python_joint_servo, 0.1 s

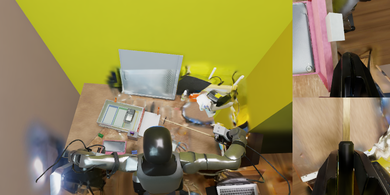R joints 20 -95 2 27 41 -20 69, 159 -373 111, 15 31 -94, 90 -44 0, 18. L joints -27 117 -88 21 -11 -71 -22, 53 317 83, -9 -43 -90, -98 20 0, 0. Camera -143 41 1156, 50 1 -87, -3 -100 -2
right.servo_j([0.356, -1.651, 0.034, 0.469, 0.710, -0.349, 1.199])
right.gripper.move(0.018)
left.servo_j([-0.468, 2.040, -1.539, 0.370, -0.195, -1.237, -0.390])
left.gripper.move(0.000)

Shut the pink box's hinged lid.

right.gripper.move(0.000)
left.servo_j([-0.466, 2.027, -1.488, 0.367, -0.311, -1.204, -0.531])
